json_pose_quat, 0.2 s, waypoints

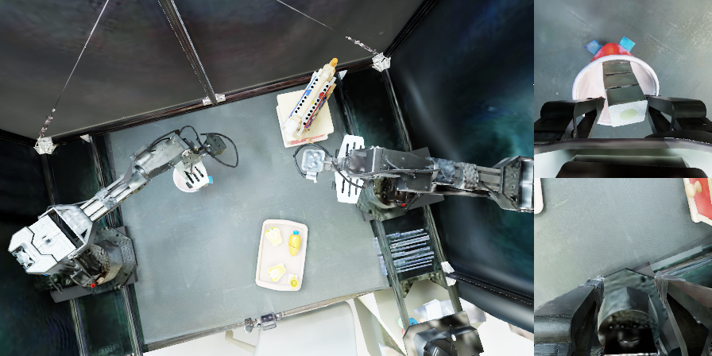R 72 -279 255, 4 10 -99, 92 -39 0, 39. L 180 119 121, -19 17 -97, -92 -37 11, 40. Camera 41 -83 1002, 9 -3 -100, -25 -97 0
{"right": {"position": [0.072, -0.279, 0.255], "rotation": [0.030, -0.832, -0.552, -0.044], "gripper": 0.039}, "left": {"position": [0.180, 0.119, 0.121], "rotation": [0.016, -0.818, 0.561, 0.125], "gripper": 0.040}}

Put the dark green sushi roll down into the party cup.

{"right": {"gripper": 0.040}, "left": {"position": [0.181, 0.123, 0.104], "rotation": [0.021, -0.818, 0.559, 0.136], "gripper": 0.000}}
